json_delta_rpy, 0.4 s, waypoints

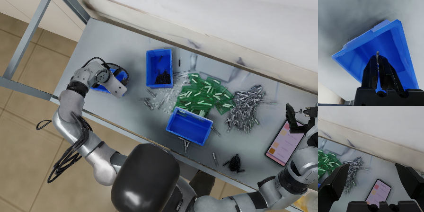R 376 -258 209, 70 36 -61, 43 -90 -5, 82. L 226 351 33, 3 5 -100, -96 29 -1, 4. Camera 153 -52 900, 8 22 -97, 45 -88 -16

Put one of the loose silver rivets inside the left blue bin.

{"right": {"position": {"x": 0.0, "y": -0.1, "z": 0.1}}, "left": {"position": {"x": 1.9, "y": 5.9, "z": -9.7}, "rotation": {"roll": 0.1, "pitch": -1.0, "yaw": 0.9}, "grip": 0.00}}
